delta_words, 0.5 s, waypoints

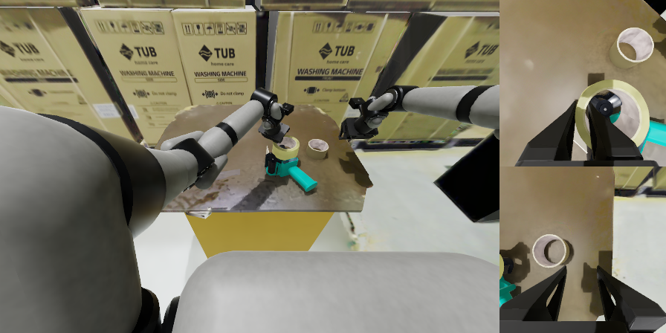R 382 406 563, -2 86 51, 100 0 5, 50. L 119 434 579, 36 84 40, 75 -1 -66, 19. Base. Camera 522, 0 71 70, 100 -1 0

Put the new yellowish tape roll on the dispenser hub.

R right 0 tipaway 0 open 1 L left 2 down 11 near 1 tipaway 0 close 19 B500500500
